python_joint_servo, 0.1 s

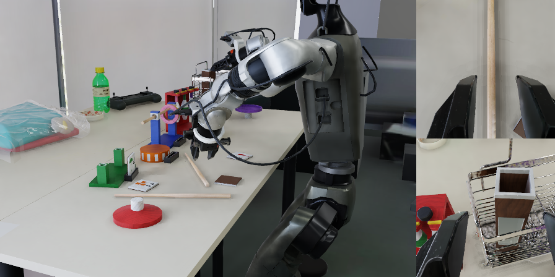R joints -63 -2 -54 -12 -84 59 73, 372 -315 179, 88 -22 -43, -26 -96 -4, 52. L joints -20 100 -42 -24 -63 16 -25, 232 184 53, 34 -51 -79, -82 -57 1, 28. Camera -159 1178 400, 34 -90 -27, -93 -35 0
right.servo_j([-1.100, -0.043, -0.950, -0.204, -1.460, 1.031, 1.273])
right.gripper.move(0.052)
left.servo_j([-0.343, 1.742, -0.727, -0.411, -1.102, 0.272, -0.442])
left.gripper.move(0.028)

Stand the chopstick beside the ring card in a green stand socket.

right.servo_j([-1.041, -0.120, -0.931, -0.229, -1.453, 0.978, 1.521])
right.gripper.move(0.053)
left.servo_j([-0.747, 1.437, -0.704, -0.461, -1.119, 0.953, -0.366])
